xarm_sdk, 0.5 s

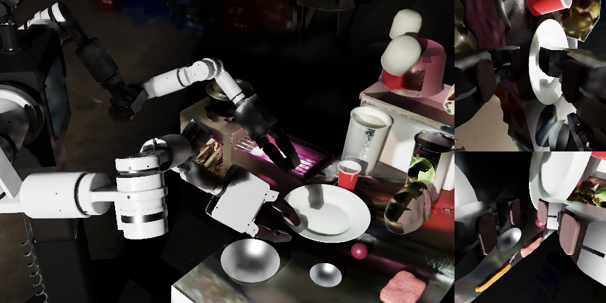R 726 -202 517, 74 11 -67, 56 46 69, 40. L 799 120 504, 56 -53 -63, 26 -61 75, 40. Base. Camera 427 -1327 1579, 8 82 -56, 100 -10 0
right.set_servo_cartesian([725.7, -201.5, 516.6, 134.1, 16.0, 113.2])
right.set_gripper_position(333)
left.set_servo_cartesian([798.6, 119.7, 504.1, 130.3, -12.0, 36.5])
left.set_gripper_position(332)
base.move(0.0, 0.0, 0.0)

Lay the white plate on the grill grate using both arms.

right.set_servo_cartesian([763.7, -190.0, 483.3, 129.8, 7.2, 107.7])
right.set_gripper_position(332)
left.set_servo_cartesian([824.0, 93.3, 473.0, 123.6, -7.6, 45.8])
left.set_gripper_position(328)
base.move(0.0, -0.1, 0.0)
